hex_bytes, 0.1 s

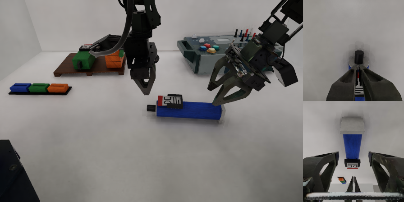R 151 244 358, -49 87 5, -8 1 -100, 58. L -14 240 370, 5 100 -2, 5 2 100, 0. Camera 324, -1 60 80, 100 1 0

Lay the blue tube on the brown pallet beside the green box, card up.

8177D07608498267A82697467FF7DB7FD8617FFFFF
